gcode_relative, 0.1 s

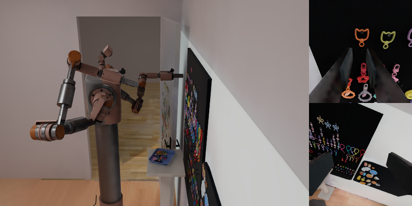R 173 -486 1822, 94 -1 -35, 9 -96 27, 78. L 566 218 1669, 99 -14 -1, -14 -99 1, 20. Camera 102 -1767 2194, 12 93 -34, 99 -13 0

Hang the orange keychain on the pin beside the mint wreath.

T2 G91 G1 X10.6 Y-2.9 Z0.3 A0.0 B0.0 C0.0 S19.5
